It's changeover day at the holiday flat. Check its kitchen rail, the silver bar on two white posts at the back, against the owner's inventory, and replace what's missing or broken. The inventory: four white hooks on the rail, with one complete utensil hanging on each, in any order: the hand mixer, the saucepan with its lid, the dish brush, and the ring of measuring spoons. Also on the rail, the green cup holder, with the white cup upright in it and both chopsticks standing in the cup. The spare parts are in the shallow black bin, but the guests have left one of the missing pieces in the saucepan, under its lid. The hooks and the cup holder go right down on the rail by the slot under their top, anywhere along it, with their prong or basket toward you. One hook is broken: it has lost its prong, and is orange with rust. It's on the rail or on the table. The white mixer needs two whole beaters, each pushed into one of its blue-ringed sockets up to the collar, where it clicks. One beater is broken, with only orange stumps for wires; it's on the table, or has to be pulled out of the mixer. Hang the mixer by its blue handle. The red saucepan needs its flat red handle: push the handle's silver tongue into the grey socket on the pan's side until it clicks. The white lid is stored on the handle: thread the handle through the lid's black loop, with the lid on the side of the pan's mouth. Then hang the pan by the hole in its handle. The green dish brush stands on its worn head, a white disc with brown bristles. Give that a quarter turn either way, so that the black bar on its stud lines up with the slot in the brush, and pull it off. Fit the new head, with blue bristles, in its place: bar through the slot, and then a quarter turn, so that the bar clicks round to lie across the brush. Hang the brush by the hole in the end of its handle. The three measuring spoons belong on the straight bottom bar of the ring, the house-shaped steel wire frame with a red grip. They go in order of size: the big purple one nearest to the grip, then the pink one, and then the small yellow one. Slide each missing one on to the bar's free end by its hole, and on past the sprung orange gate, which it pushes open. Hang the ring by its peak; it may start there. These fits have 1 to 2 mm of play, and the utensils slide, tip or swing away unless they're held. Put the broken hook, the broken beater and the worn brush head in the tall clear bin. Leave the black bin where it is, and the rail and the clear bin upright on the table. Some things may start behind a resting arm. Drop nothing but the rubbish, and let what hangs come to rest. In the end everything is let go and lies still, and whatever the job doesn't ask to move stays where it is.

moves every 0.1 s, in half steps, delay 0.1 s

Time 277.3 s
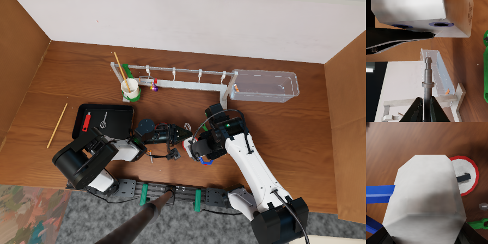C570 R524684290475597493457495590041 L513681303598514511486599496005

L509466493511508491496
L509466493511508491496
L509470491509508493496
L509472491509508493496
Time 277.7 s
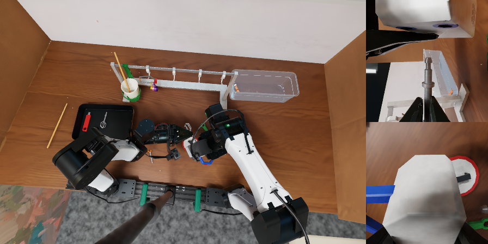C570 R524684290475597493457495590041 L514680303599513510487599497005

L507472493507506493496
L508474497507504493496
L506476501506502495496
L504484504
